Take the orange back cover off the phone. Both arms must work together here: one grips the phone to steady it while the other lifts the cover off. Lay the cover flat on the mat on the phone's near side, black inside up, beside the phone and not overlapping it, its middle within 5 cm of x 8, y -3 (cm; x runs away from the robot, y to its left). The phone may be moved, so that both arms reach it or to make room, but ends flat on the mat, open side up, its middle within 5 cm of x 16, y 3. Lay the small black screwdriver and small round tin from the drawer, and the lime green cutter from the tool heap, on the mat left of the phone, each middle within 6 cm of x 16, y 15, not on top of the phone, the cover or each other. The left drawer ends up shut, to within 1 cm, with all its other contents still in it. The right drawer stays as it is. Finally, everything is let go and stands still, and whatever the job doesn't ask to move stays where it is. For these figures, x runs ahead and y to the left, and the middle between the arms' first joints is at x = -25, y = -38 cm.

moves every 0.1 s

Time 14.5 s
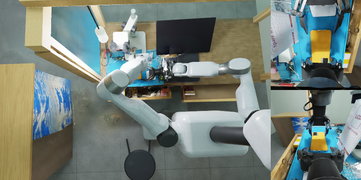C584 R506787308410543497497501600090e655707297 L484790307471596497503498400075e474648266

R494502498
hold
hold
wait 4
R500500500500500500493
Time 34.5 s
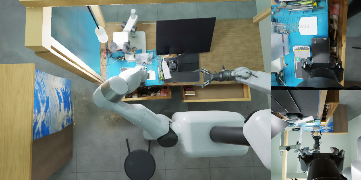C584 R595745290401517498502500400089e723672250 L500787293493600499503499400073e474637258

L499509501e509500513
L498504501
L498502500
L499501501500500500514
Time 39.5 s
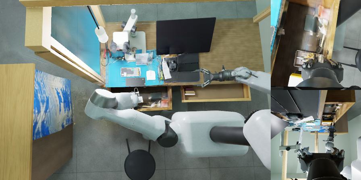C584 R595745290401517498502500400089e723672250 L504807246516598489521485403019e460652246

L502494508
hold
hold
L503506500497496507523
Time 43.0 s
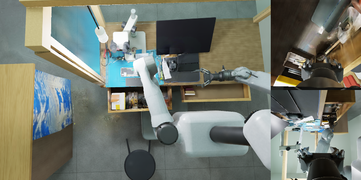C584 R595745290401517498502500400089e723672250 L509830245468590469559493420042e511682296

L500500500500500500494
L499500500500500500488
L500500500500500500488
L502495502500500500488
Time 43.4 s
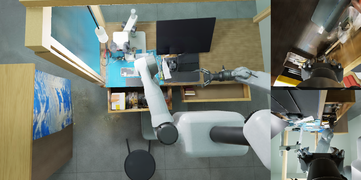C584 R595745290401517498502500400089e723672250 L509830245468589469559493419035e512681297

L504490503500500500494
L508482505500500500494
L510475507499500500494
L507484506500500499504
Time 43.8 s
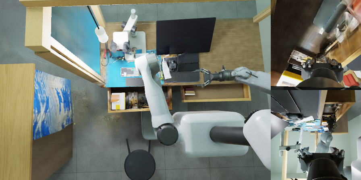C584 R595745290401517498502500400089e723672250 L511823248467589469559493420035e513675297

L504495501
L502499497
hold
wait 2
L507479507500505500500
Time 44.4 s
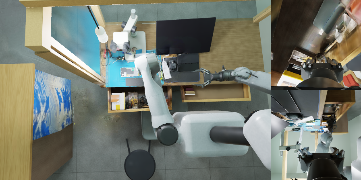C584 R595745290401517498502500400089e723672250 L512821248468589469558493419035e513671296

L512459515500510500500
L505452521500512500500
L493454521500512500500
L480457524500512500500
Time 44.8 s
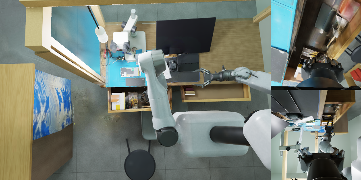C584 R595745290401517498502500400089e723672250 L512803257463590475543493410035e517652293

L472458525500512500500e511446482
L469459526500512501500e516447479
L468460527500512501500
L470470524501510501500
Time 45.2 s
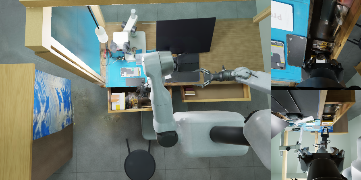C584 R595745290401517498502500400089e723672250 L501787268459590482526493404035e519633285

L473479522501508501500
L476484518500507500500
L474488523500507501500
L472492525500507501500
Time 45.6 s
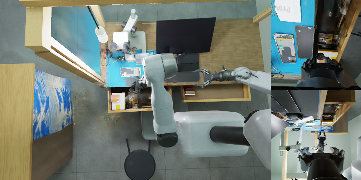C584 R595745290401517498502500400089e723672250 L491781276457589486514492401035e519626280

L472494527501507501500
L471496526501506501500
L471498526501506500500e482501496
L471499526501506500500e477503495
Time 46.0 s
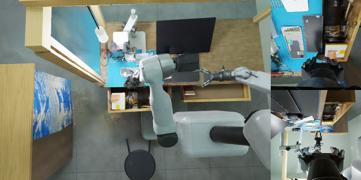C584 R595745290401517498502500400089e723672250 L480780287456590492504492400035e516625279

L482499517501503500500
L481499518500504501500
L476500522500506501500
L470500526501506501500e481506497
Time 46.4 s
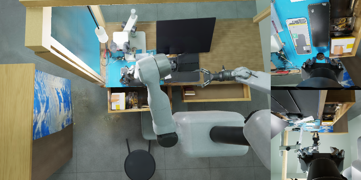C584 R595745290401517498502500400089e723672250 L471780295455589495496493400035e513627279

L480500515500504500500e478504494
L482502517500504500500
L478503523500506500500
L475503522501505501500e487509500
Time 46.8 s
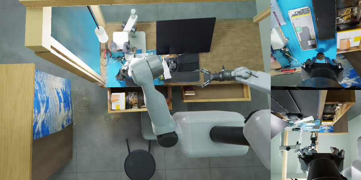C584 R595745290401517498502500400089e723672250 L463781303455590499488493401035e507629279

L483513514e484516504
L493522510
L498519507
L498510505
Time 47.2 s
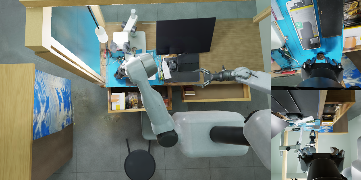C584 R595745290401517498502500400089e723672250 L460786306455589500487493401035e503635281

L499508502
L500505501
L500502501
L500501502500500500514
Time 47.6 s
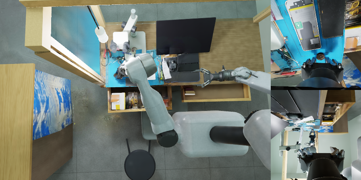C584 R595745290401517498502500400089e723672250 L460788306455589500487493401035e503637282

L500501501500500500513
L500501500500500500509
hold
L500485499
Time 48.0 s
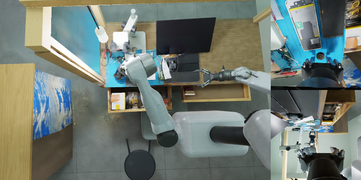C584 R595745290401517498502500400089e723672250 L460788306455589500487493401047e503636281

L501470498
L499477500e497481485
L499493499e494494493
L501500497
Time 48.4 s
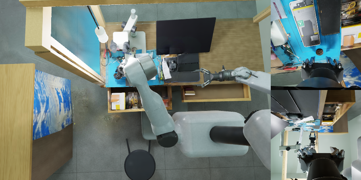C584 R595745290401517498502500400089e723672250 L460781306455589500487493401047e502631277

hold
hold
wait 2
L510499490500499498494
L521499479500498496494
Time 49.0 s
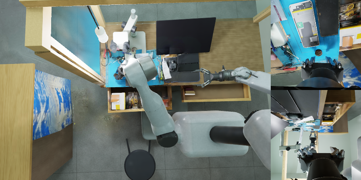C584 R595745290401517498502500400089e723672250 L462780304456590500487493401044e502629276

L527501474500498496488
L528501473501498496488
L529501473501498495488
L528500472500498495488
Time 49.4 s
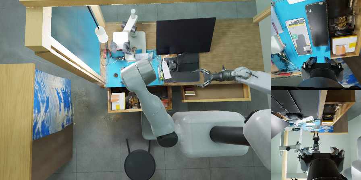C584 R595745290401517498502500400089e723672250 L473780293461592500490495401028e500625272

L527500473500498495488
L528500473500497495488
L528500474500497496492
L528501474501498496500e504494497
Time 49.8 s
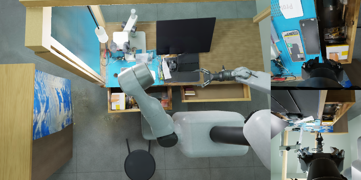C584 R595745290401517498502500400089e723672250 L484780283467594499493497400015e499623269

L528502473501498495500e506495499
L525501472500498496500
L525505474499498496500
L528509475499498495500
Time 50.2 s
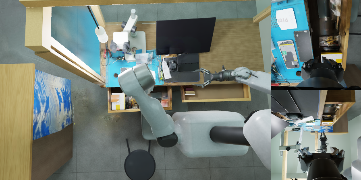C584 R595745290401517498502500400089e723672250 L494782273472596499496498400014e499623269

L526510477499498495500e509507512
L525514478497497495500e515511520
L522518479495498496500
L523519481496498496500
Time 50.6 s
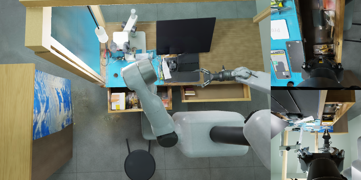C584 R595745290401517498502500400089e723672250 L504787265479598494500494400014e502628275

L523521483496498496500
L523524482496498495500e510526524
L522525484496497495500e513527524
L520524484496498496500
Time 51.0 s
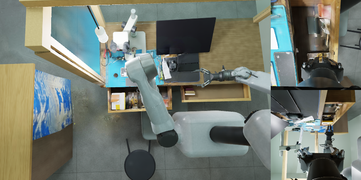C584 R595745290401517498502500400089e723672250 L513797257485598488502488401014e503639283

L522525486496498495500
L522525485496497495500
L518528487497497496500
L515531487497497495500e500536514
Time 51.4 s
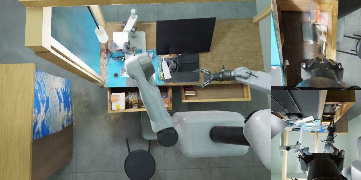C584 R595745290401517498502500400089e723672250 L521807251493598483505483402014e502651288

L512529489497497496500e500533511
L505517495
L502515497499499498500
L500517497499498497500
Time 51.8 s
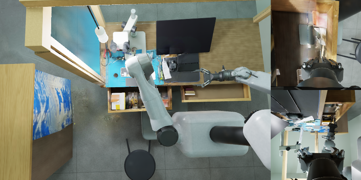C584 R595745290401517498502500400089e723672250 L524815249497598480506480402014e502660291

L499517496
L499514497500498499500
L500511498
L500509499
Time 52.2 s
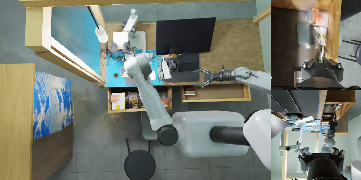C584 R595745290401517498502500400089e723672250 L524819247499598479508479402014e500666291

L500508500499499499500
L501508500
L500507500
L500507499500500499500
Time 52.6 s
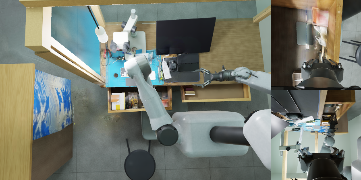C584 R595745290401517498502500400089e723672250 L524822247500598478508478403014e500668292

L500506500
L499504500
L499502499
hold
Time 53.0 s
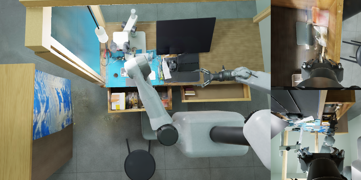C584 R595745290401517498502500400089e723672250 L524823247500598478508478403014e500670292

hold
L499511498
L498521496
L499520496
L500515498
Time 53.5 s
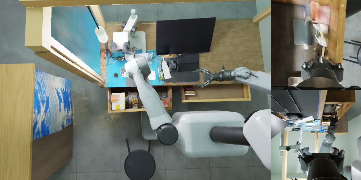C584 R595745290401517498502500400089e723672250 L523829245500598478508478403014e500676292

L501508500
L501503501
L501501502500500499495
L501502501500500499495
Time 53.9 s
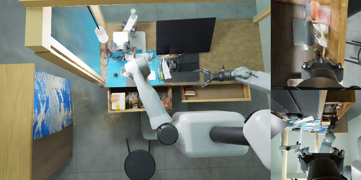C584 R595745290401517498502500400089e723672250 L524831245501598478508478403012e500678292

L499501500500499500494
L499500499500499500495
L500495501500500500495
L500491502500500500495
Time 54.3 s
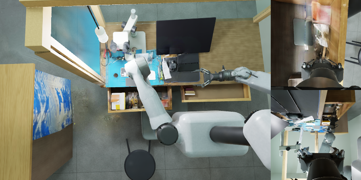C584 R595745290401517498502500400089e723672250 L524830246501598479508479403008e500676292

L499482503500500500495
L499476503500500500505
L499484502
L500495499e494495497
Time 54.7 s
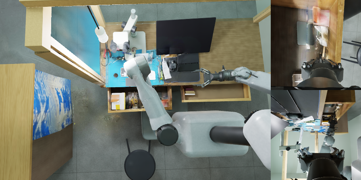C584 R595745290401517498502500400089e723672250 L523824247501598479508479403008e499670292

L499499498e495500497
hold
L501499499
hold
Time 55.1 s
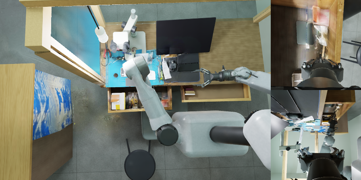C584 R595745290401517498502500400089e723672250 L523824247501598479508479403008e498668290

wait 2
L500478505500495501500
L499455510501491502500
L494452515502488502500
L489459515502486502500
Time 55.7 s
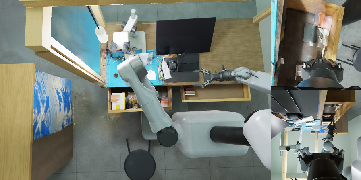C584 R595745290401517498502500400089e723672250 L522808251502598480522480404008e493653284

L484467518503483503500e476460467
L482471519503481503500e477465465
L481473519503481503500
L479474520503482503500
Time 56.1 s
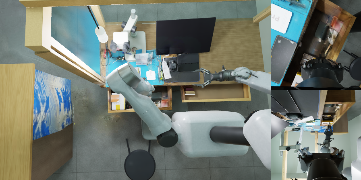C584 R595745290401517498502500400089e723672250 L515796259503599485547485413008e485638271

L479475520503481503500
L478475521503481504500
L476476523503481504500
L475478525503481503500e506476480
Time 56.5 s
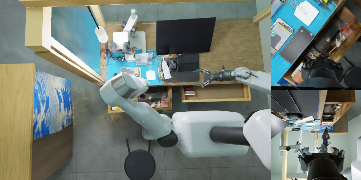C584 R595745290401517498502500400089e723672250 L507786267503599489570490429008e483628259

L472482525503482503500e509480487
L469486525503484504500
L476491518502489503500
L476495518502490502500
